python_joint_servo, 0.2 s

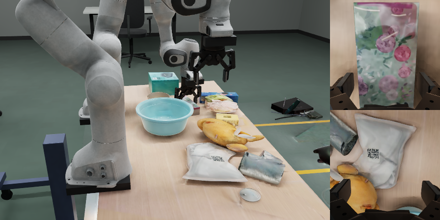R joints 0 -41 -1 -152 1 112 46, 335 -248 336, 2 2 -100, -100 2 -2, 85. L joints 9 13 -4 -156 5 169 33, 391 279 29, -1 1 -100, -98 -21 0, 76. Camera 36 -1167 658, 15 90 -41, 99 -16 1
right.servo_j([0.008, -0.719, -0.016, -2.658, 0.011, 1.960, 0.801])
right.gripper.move(0.085)
left.servo_j([0.161, 0.228, -0.070, -2.722, 0.095, 2.946, 0.569])
left.gripper.move(0.076)

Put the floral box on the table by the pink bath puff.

left.servo_j([0.188, 0.079, -0.108, -2.748, 0.038, 2.821, 0.613])
